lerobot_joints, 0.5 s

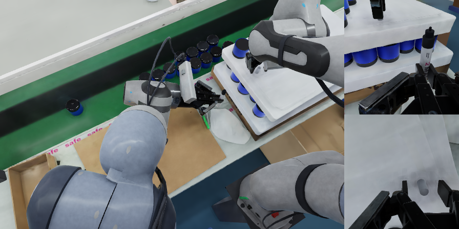R joints -13 -20 -14 -149 -6 130 -2, 364 -497 219, 0 0 -100, 35 94 0, 50. L joints -64 32 20 -110 -101 113 -45, 345 -321 178, -35 -87 -35, -93 37 1, 13. Camera 74 23 970, 35 -19 -92, -48 -88 0
{"right_j1.pos": -13.4, "right_j2.pos": -20.0, "right_j3.pos": -14.2, "right_j4.pos": -148.5, "right_j5.pos": -6.4, "right_j6.pos": 129.8, "right_j7.pos": -2.3, "right_grip.pos": 56, "left_j1.pos": -63.8, "left_j2.pos": 32.2, "left_j3.pos": 20.3, "left_j4.pos": -109.6, "left_j5.pos": -101.0, "left_j6.pos": 113.3, "left_j7.pos": -44.8, "left_grip.pos": 15}

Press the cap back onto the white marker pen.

{"right_j1.pos": -13.3, "right_j2.pos": -19.6, "right_j3.pos": -14.4, "right_j4.pos": -148.2, "right_j5.pos": -6.4, "right_j6.pos": 129.8, "right_j7.pos": -2.3, "right_grip.pos": 11, "left_j1.pos": -63.8, "left_j2.pos": 32.2, "left_j3.pos": 20.3, "left_j4.pos": -109.6, "left_j5.pos": -101.0, "left_j6.pos": 113.3, "left_j7.pos": -44.8, "left_grip.pos": 0}
